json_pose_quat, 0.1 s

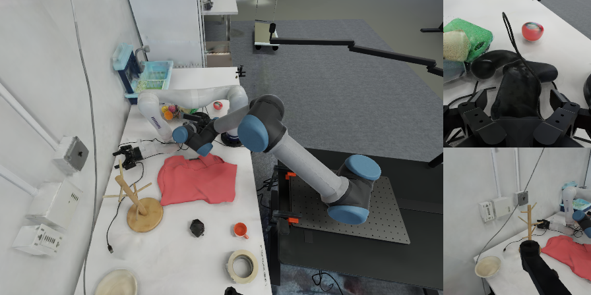R 640 -476 64, -25 -77 -59, -95 31 0, 85. Camera 538 414 1010, -2 -61 -80, -100 3 0
{"arm": {"position": [0.640, -0.476, 0.064], "rotation": [0.367, 0.523, -0.722, 0.265], "gripper": 0.085}}

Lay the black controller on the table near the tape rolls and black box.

{"arm": {"position": [0.637, -0.489, 0.045], "rotation": [0.369, 0.519, -0.725, 0.263]}}
